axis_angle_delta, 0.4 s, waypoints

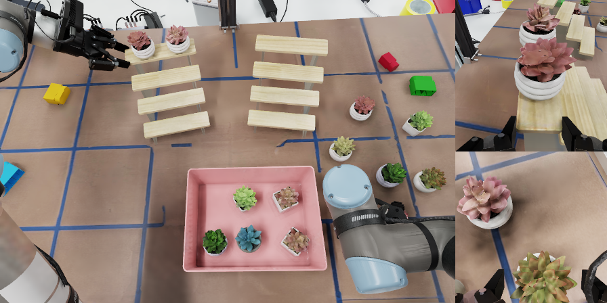R 271 -308 34, -13 -36 -93, -94 34 0, 84. L 744 283 177, 13 -76 -64, -98 -17 0, 51. Camera 165 -18 802, 41 3 -91, -1 -100 -4

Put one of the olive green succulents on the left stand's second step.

right position: 0.1 0.0 -1.6; gripper: 4.4
left position: 0.0 0.0 0.0; gripper: 1.1
